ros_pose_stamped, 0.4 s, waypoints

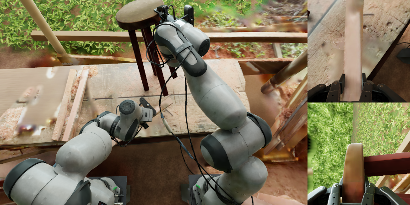R 779 -10 570, 84 47 -28, -22 -19 -96, 42. L 374 82 155, 14 -13 -98, -77 -64 -2, 37. Camera 27 31 1206, 41 -2 -91, -2 -100 1
right_pose: {position: {x: 0.7788, y: -0.0100, z: 0.5698}, orientation: {x: -0.703, y: 0.386, z: -0.316, w: 0.508}}
right_gripper: {position: 0.0416}
left_pose: {position: {x: 0.3740, y: 0.0816, z: 0.1547}, orientation: {x: 0.901, y: -0.422, z: 0.093, w: 0.031}}
left_gripper: {position: 0.0369}

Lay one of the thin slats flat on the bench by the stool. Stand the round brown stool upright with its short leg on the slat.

right_pose: {position: {x: 0.7390, y: -0.0195, z: 0.5660}, orientation: {x: -0.698, y: 0.369, z: -0.316, w: 0.527}}
right_gripper: {position: 0.0028}
left_pose: {position: {x: 0.3875, y: -0.0909, z: 0.1106}, orientation: {x: 0.968, y: -0.220, z: 0.117, w: 0.022}}
left_gripper: {position: 0.0000}
